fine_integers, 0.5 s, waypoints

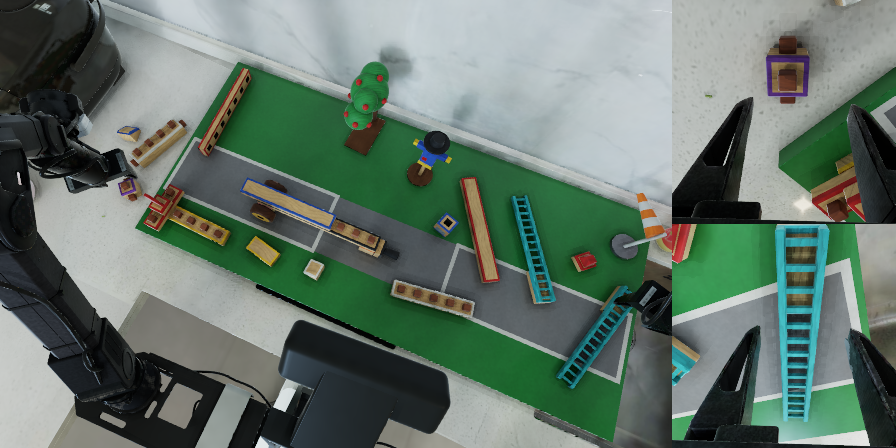R 394 -470 89, 7 -3 -100, -37 -93 0, 53. L 298 538 75, 14 14 -98, 68 -73 0, 55. Camera 179 19 740, 27 10 -96, 35 -94 0
39397,-47006,8896,30686,-5958,1169,5328,29836,53765,7508,-28392,-11226,-2823,5493

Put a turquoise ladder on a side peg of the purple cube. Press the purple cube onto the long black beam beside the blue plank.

39438,-47010,8857,30686,-5966,1163,5406,29481,54173,6999,-28326,-11403,-2805,5592
